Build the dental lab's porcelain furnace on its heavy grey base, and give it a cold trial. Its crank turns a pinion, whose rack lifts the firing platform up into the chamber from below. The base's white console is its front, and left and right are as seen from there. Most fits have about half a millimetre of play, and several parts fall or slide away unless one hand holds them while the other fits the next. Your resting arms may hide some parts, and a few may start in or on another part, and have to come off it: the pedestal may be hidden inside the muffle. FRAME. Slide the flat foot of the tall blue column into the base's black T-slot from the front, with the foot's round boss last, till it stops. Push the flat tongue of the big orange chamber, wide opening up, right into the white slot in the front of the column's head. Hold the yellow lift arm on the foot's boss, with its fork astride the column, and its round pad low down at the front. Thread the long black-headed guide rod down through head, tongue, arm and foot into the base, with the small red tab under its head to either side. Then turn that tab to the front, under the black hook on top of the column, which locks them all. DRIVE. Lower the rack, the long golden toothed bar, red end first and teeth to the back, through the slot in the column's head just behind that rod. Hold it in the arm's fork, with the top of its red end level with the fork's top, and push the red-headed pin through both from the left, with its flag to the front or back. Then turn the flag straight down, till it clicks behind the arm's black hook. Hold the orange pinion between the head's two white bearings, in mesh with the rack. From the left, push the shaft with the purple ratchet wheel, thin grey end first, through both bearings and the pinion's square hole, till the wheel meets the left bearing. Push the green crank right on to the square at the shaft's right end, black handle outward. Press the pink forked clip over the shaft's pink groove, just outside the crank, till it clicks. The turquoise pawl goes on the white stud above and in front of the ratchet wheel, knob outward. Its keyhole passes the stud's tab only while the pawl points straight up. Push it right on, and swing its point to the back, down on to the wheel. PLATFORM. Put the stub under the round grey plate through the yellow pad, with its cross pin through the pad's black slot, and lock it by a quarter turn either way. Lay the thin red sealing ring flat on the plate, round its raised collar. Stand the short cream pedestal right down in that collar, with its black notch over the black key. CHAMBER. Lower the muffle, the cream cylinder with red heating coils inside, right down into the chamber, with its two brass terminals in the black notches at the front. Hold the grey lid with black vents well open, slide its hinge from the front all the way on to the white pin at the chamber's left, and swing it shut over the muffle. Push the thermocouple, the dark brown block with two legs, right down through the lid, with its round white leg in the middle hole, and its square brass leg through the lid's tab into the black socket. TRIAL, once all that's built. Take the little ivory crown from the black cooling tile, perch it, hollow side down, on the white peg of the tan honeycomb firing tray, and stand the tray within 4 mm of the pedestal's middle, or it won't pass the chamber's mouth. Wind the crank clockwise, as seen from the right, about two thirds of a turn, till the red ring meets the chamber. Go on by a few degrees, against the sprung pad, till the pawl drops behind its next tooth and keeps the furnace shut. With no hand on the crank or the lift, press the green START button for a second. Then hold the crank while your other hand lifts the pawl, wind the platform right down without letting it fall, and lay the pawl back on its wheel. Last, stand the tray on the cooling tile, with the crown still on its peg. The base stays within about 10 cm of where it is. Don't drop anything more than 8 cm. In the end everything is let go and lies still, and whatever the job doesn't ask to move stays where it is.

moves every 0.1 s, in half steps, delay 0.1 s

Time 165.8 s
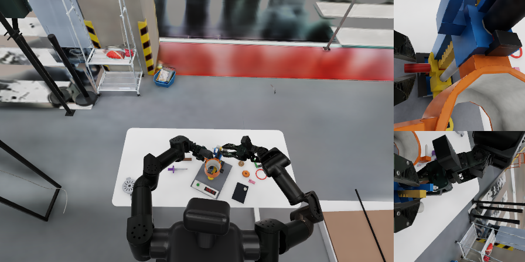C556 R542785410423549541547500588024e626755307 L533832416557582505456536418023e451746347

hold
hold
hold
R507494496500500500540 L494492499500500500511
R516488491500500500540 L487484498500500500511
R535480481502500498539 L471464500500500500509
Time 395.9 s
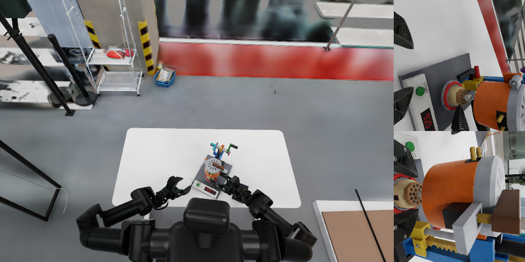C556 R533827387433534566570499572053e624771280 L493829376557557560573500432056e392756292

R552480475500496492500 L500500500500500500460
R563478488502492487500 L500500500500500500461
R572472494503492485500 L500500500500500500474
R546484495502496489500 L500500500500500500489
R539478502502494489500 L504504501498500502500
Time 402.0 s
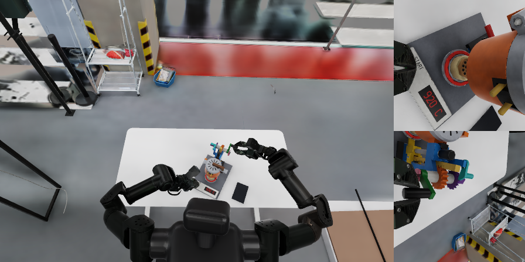C556 R563785415440561552544471585017e632750302 L510833375548582531555500416000e411764318

R500500500500500500484
R500500500500500500484
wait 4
R501502504
R503504505
R504506507
R504508509
R504510511
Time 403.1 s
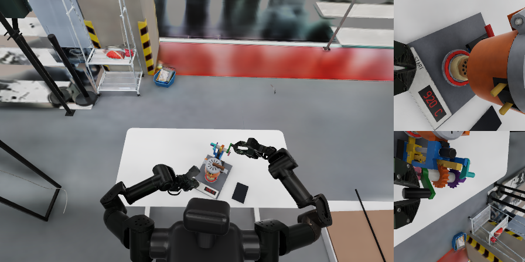C556 R563785416440561553544470585017e632750303 L510833375548582531555500416000e411764318

R507514513
R507516513
R506518511
R506520509
R506520509
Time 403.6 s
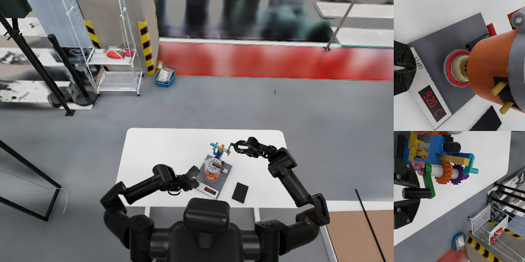C556 R564788419440560553544470585017e630751304 L510833375548582531555500416000e411764318

R505522507
R505522505
R505522505
R503526504
R502528502
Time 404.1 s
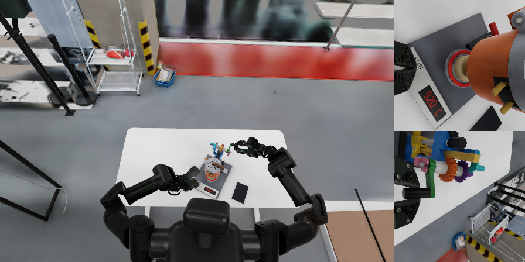C556 R565791421440560553544470585017e629752305 L510833375548582531555500416000e411764318

R502528502
R502528500
R500528498
R499530494
R498532492
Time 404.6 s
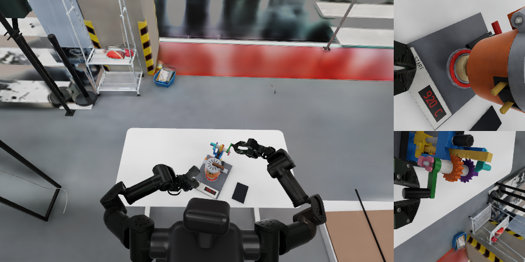C556 R566795421440560553544469584017e629754305 L510833375548582531555500416000e411764318

R498532490
R496534491
R496534489
R495532485
R493530483
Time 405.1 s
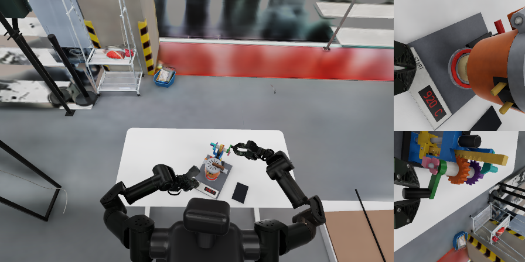C556 R565799421441560554545469584017e628755303 L510833375548582531555500416000e411764318

R492532481
R492530479
R489530478
R489528478
R489526476
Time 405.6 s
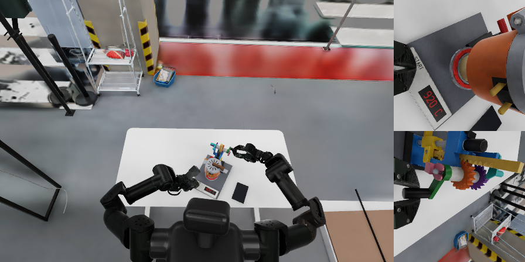C556 R565803419441560554545469583017e629756302 L510833375548582531555500416000e411764318

R487526474
R486524472494496501490
R484522471494496501490
R484520471e499510486
R482518469e501510484
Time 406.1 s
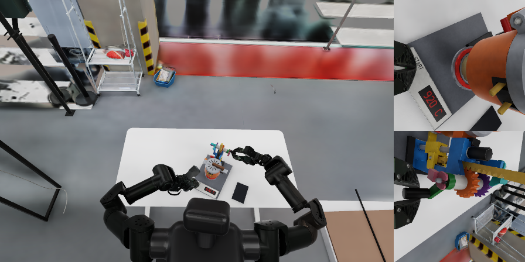C556 R564806416442560554545469583017e629757300 L510833375548582531555500416000e411764318

R484512471
R484508473
R485506474
R487502476
R487500476
